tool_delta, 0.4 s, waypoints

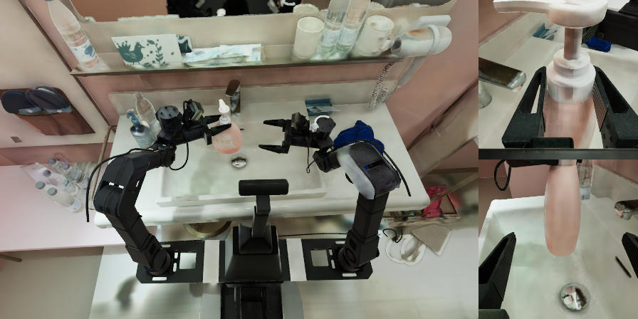R 77 679 499, -99 0 15, 15 -1 99, 91. L -55 638 519, 91 9 41, 41 -3 -91, 34. Camera 879, -1 86 51, 100 1 0

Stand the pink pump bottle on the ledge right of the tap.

R480499531507499502498 L511502500499502503466
